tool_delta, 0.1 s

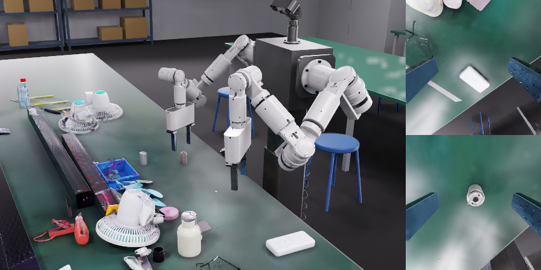R -98 788 2030, 1 100 1, 61 -2 79, 94. L 115 651 1379, 5 100 5, 34 -6 94, 94. Camera 880, 0 34 94, 100 0 0

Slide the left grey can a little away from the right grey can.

R496497500501500504500 L500500500500500500500
